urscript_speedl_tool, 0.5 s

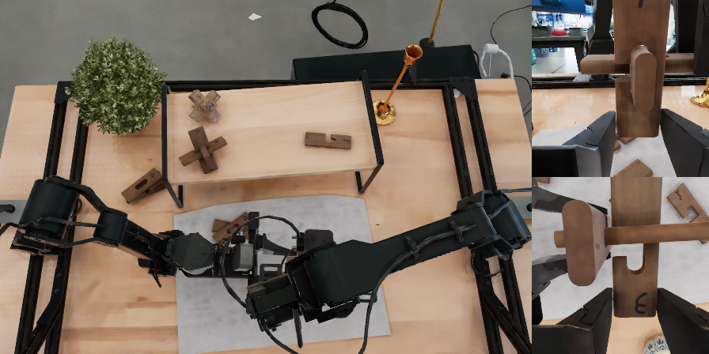R 88 766 87, 1 100 10, 100 0 -2, 28. L 60 806 129, 100 2 -1, -1 0 -100, 28. Camera 926, 1 94 35, 100 -1 0

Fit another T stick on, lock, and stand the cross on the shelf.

speedl(in_tool([0.000, 0.000, 0.001, 0.02, -0.01, 0.01]), a=5) # right
rq_move(255) # right
speedl(in_tool([0.000, -0.001, 0.018, 0.00, 0.00, 0.00]), a=5) # left
rq_move(255) # left
